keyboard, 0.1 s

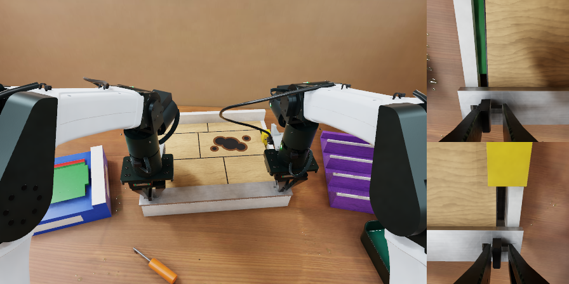R 176 528 413, 0 100 1, 99 0 11, 19. L -120 528 385, 0 100 1, 99 0 11, 20. Camera 590, 2 69 72, 100 -3 0

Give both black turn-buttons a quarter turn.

R> x18 L> d1 x18
